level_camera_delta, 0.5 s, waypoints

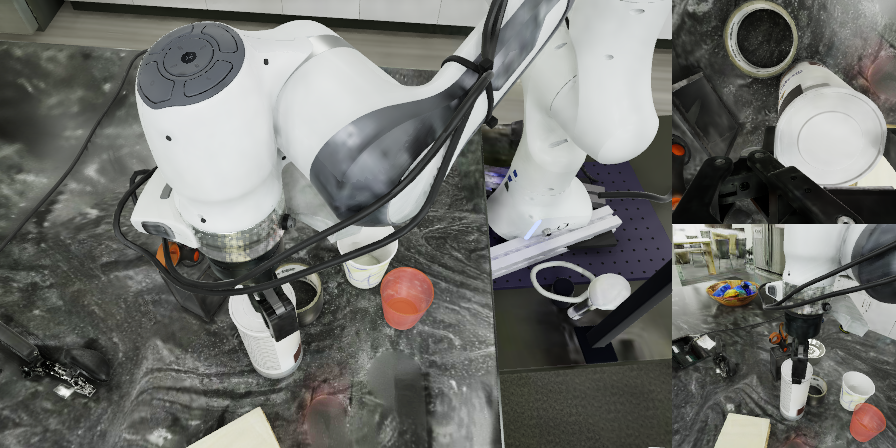R -86 545 251, 1 100 0, 53 -1 -85, 78. Camera 722, 0 83 55, 100 0 0

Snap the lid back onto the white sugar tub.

R500504500500500500510
